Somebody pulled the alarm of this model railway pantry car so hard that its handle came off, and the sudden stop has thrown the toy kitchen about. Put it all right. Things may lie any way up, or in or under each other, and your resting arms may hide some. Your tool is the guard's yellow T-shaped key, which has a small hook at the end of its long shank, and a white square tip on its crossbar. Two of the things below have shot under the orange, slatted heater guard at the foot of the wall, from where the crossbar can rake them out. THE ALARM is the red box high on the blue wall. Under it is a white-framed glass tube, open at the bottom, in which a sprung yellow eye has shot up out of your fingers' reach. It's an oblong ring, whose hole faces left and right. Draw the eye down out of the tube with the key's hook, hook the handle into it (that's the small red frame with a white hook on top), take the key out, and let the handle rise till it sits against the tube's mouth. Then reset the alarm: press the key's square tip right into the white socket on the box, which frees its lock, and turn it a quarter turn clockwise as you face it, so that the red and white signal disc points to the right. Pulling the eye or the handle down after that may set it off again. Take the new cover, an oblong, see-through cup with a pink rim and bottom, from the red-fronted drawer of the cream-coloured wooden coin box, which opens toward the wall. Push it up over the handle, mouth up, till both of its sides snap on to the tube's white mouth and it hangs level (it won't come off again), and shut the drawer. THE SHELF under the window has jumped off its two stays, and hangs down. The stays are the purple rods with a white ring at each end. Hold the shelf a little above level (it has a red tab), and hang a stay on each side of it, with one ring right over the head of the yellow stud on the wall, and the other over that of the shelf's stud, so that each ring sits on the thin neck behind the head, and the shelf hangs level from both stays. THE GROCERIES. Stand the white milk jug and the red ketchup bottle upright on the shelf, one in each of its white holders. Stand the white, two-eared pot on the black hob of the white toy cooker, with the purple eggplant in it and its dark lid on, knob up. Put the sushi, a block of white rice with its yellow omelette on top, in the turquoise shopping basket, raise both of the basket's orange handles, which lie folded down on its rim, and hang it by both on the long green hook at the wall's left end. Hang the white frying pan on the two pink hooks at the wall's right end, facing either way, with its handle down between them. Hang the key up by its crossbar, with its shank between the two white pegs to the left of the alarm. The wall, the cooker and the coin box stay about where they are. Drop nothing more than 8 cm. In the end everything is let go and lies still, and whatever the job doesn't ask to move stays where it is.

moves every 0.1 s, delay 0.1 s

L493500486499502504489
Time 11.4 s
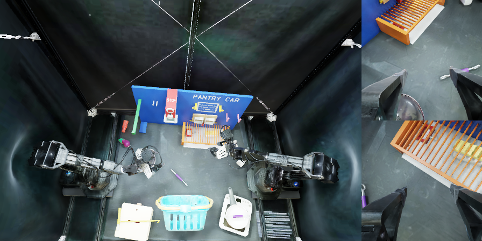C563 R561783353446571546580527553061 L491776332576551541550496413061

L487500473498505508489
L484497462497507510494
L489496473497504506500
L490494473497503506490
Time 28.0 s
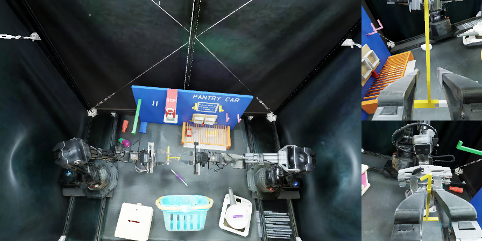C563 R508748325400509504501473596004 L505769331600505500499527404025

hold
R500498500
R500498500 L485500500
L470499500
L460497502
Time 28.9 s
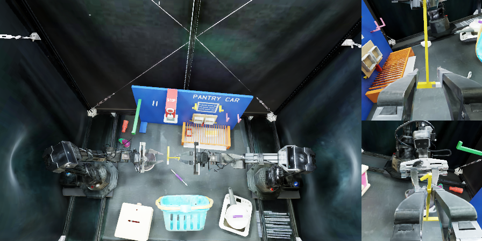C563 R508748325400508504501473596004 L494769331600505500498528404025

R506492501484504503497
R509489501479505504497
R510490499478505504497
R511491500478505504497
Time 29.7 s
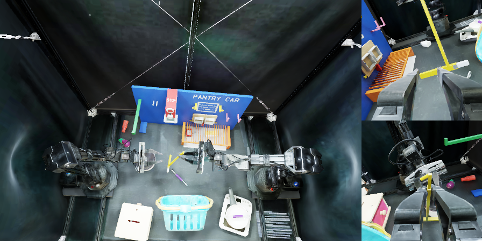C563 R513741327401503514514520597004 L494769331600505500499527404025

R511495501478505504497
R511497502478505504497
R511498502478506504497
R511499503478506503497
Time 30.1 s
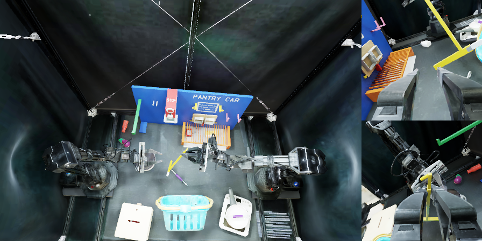C563 R517738329403501522520549585004 L494769331600505500499527404025

R512499502478505504497
R512500503479506504497
R511502503479506504497
R511503503479506504498
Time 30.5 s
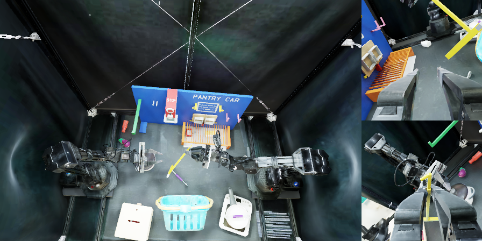C563 R520736331405503530523571566004 L494769331600505500499527404025

R512503503479506504498
R512504503479506505498
R511504504479507505498
R511506504480507504498
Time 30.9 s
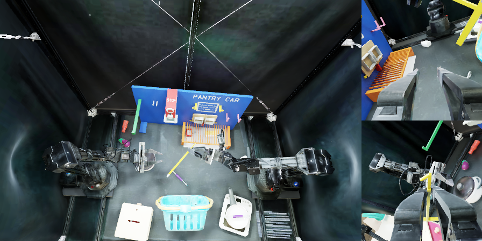C563 R524736333407505538522588542004 L494769331600505500499527404025

R511507503480507504498
R511509503480507505498
R511509504480507505498
R511511503481508504498
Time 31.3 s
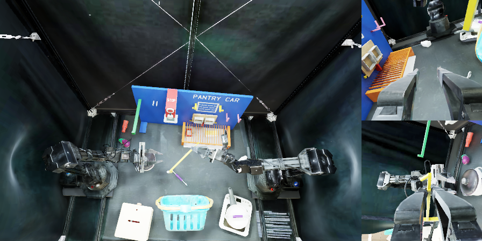C563 R528737335411509545518597515004 L494769331600505500499527404025

R511511503481508504498
R511512502482507504498
R510512502484506504498
R508510501487505503498
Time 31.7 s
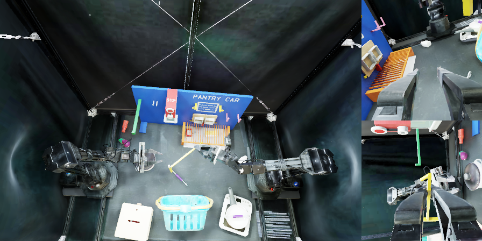C563 R531739337415514551512599493004 L494769331600505500499527404025

R506510500490505502498
R505511499491504501498
R505511499491504501498
R505511500492503501498
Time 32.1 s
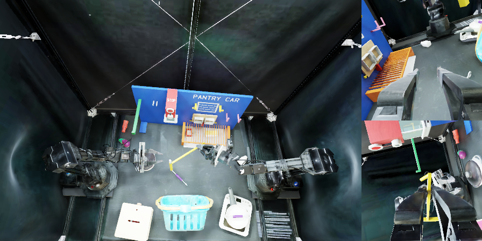C563 R534741338419519555506597476004 L494769331600505500499527404025

R503509499496502500498
R501507498
R500506497
R499506497
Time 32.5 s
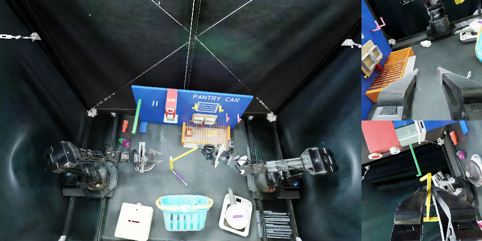C563 R535742339420520557503596471004 L494769331600505500499527404025

R499506497
R499504497
R499504498
R499503499
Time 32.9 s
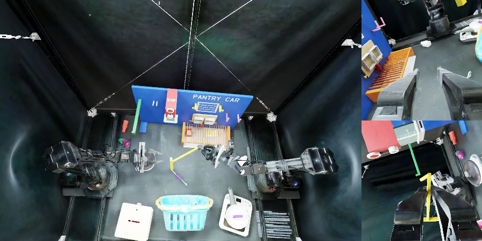C563 R535743338420520557504596472004 L494769331600505500499527404025

R499502500
hold
hold
hold
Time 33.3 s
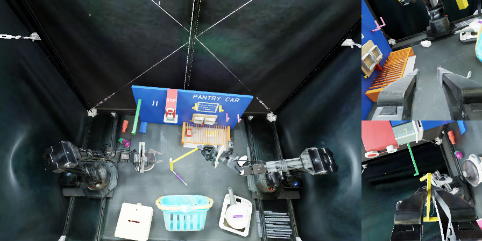C563 R535744338420521556506596472004 L494769331600505500499527404025

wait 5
R504505501492504503498
R508509503486508505498
R511513503482510506498
R512515503481511506498
R513517503480512506498
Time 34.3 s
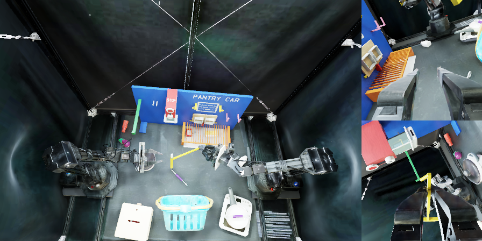C563 R537746339424526560497590457004 L494769331600505500499527404025

R513517502480513507498
R513519501481513507498
R513521501481513506498
R514522500482514505498
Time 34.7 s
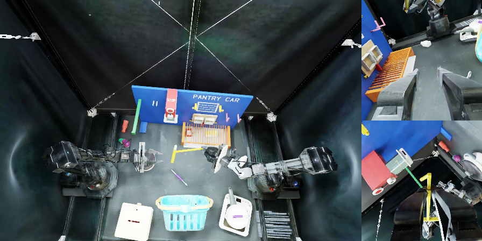C563 R542753340432536564480575437004 L494769331600505500499527404025

R514522499482514505498
R514523498482515506498
R514524498482515506498
R514525497483515505498
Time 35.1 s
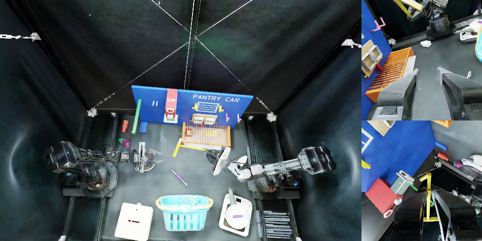C563 R547760340441545567463558428004 L494769331600505500499527404025

R514525496483515505498
R514525495483516505498
R515526494483517505498
R515527492484517505498
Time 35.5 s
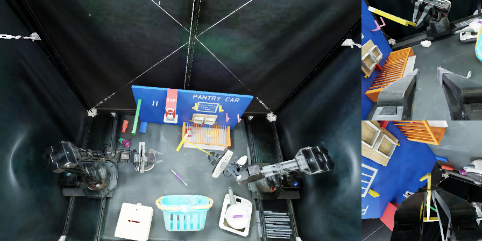C563 R552769338451556567446541427004 L494769331600505500499527404025

R514526492484517504498
R515527491484518504498
R515526490485519504498
R514525488485519504498
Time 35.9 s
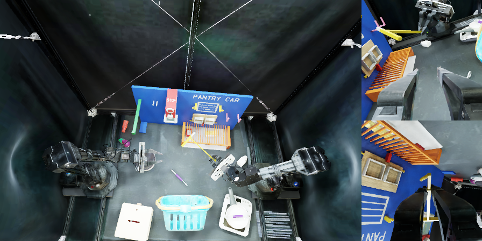C563 R557778336463566565429525434004 L494769331600505500499527404025

R513525487485519504498
R512524486486519504498
R512523485486520504498
R512524483486520504498
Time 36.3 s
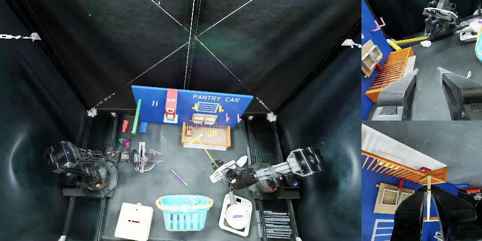C563 R562787331475575561415513449004 L494769331600505500499527404025

R512524482487521504498
R512523481487521503498
R512522479487521503498
R512522478488522502498
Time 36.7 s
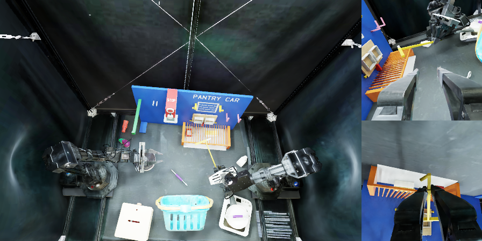C563 R567795326488583554404505471004 L494769331600505500499527404025

R512522477489522502498
R508514484492514501498
R507511485493513501498
R506510486493514501498
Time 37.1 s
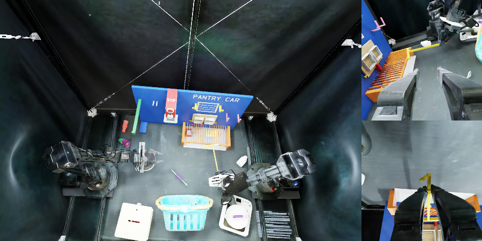C563 R571802320497588548401503490004 L494769331600505500499527404025

R506511485493514501498
R504508488495510501498
R502507493496508501498
R501507496497506501498
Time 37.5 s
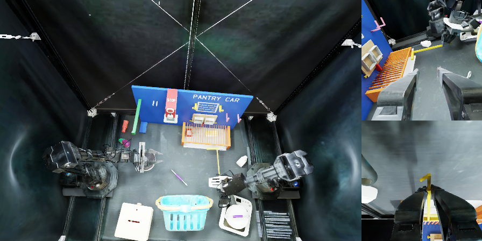C563 R573805317503590543400503500004 L494769331600505500499527404025

R501507499497506502498
R501507500498506502498
R502508501498507501498
R504509502498507501498
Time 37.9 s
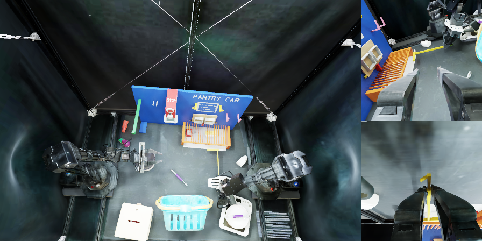C563 R573807316504591542400502504004 L494769331600505500499527404025

R504507502498506501498
R504504502498504500498
R504502501499504500498
R504501501499503500498
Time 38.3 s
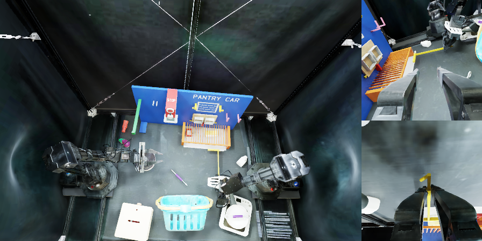C563 R573809317505591540400502507004 L494769331600505500499527404025

R503501501
R503501501499503500498
R502500500
hold
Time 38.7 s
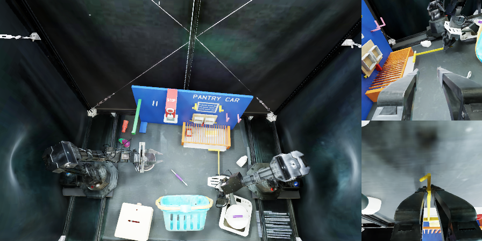C563 R574809317506592540400503508004 L494769331600505500499527404025

hold
hold
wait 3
R500500509500501501498
R499499518500502502498
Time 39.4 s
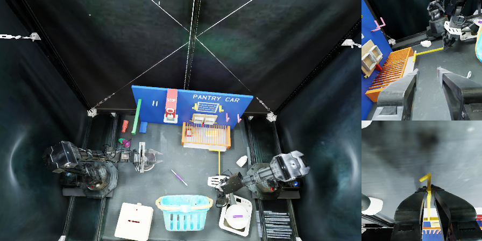C563 R574809317506592539400503510004 L494769331600505500499527404025

R499499524500503503498
R500499526501502503498
R500496524
R500494524502499500498
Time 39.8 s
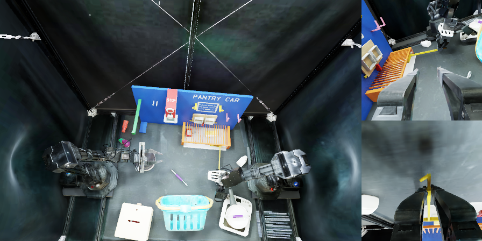C563 R574809326505592539401499514004 L494769331600505500499527404025

R500492523503499500498
R501492523503499500498
R501494524
R501497525502499500498
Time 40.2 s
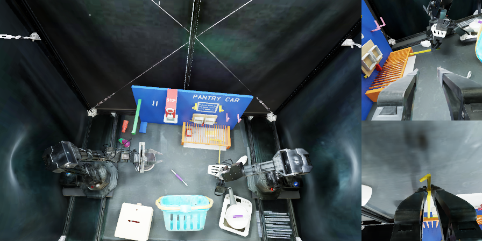C563 R575807333505591542401499513004 L494769331600505500499527404025

R502499525
R501499525
R501499525502499500498
R501500524
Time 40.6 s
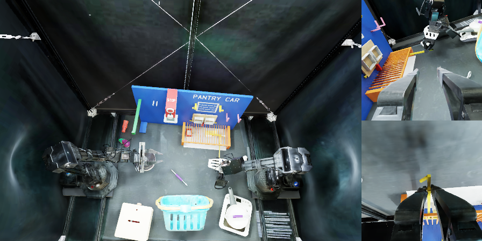C563 R575807342505590543401499514004 L494769331600505500499527404025

R500500516
R500500514
R500500513
R499500514
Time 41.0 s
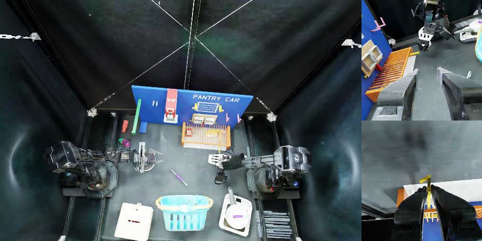C563 R576806347505590544401498514004 L494769331600505500499527404025

R499501511
R498501509
R498501509
R498501509
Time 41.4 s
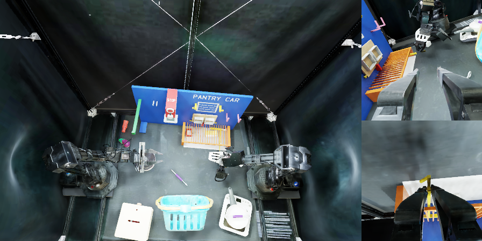C563 R576806351505590544401499514004 L494769331600505500499527404025

R497501510501499499498
R496500508
R496500505
R496500503
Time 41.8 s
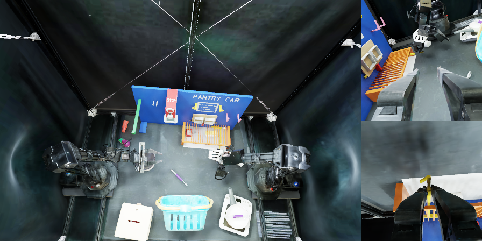C563 R577807353506589544401499514004 L494769331600505500499527404025

R496500502
R496500502
R495500502
R496500502
R498500501
hold
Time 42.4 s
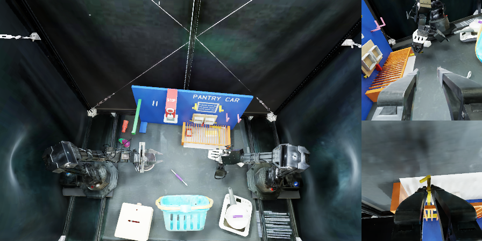C563 R576807353505589545401499513004 L494769331600505500499527404025

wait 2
R500505501496501501498
R501511502493501500498
R500512501491502501498
R500510500492502501498
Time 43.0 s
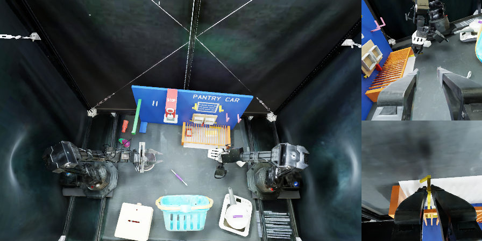C563 R576809354506592539401500513004 L494769331600505500499527404025

R499506496495501501498
R500503493
R499501489
R499501485
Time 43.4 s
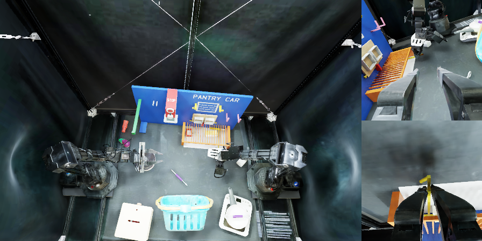C563 R575811353505594535401500514004 L494769331600505500499527404025

R499500477
R500499470498500500498
R501499466
R502498465
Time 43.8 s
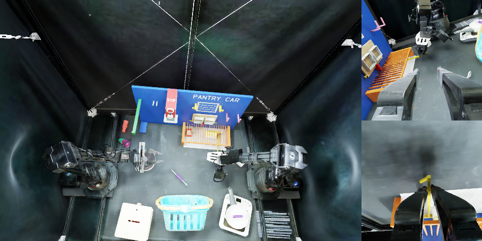C563 R574810345505594534401500514004 L494769331600505500499527404025

R502498465498500500498
R502498466
R502498467498500500498
R502499466498500500498
